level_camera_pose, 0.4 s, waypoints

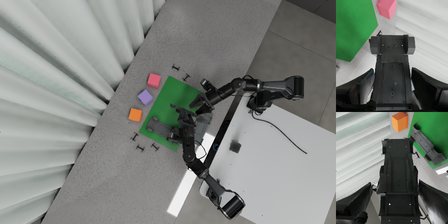R 135 1107 179, -84 30 -46, 44 87 -23, 84. L 95 1132 163, -7 30 95, -45 -86 24, 67. Camera 1327, 1 99 15, 100 -1 0
R534777295416530454544587477084 L524783291493530595455414524067

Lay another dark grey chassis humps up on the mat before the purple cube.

R549773302417530454544587477088 L519789293488556582487417554056
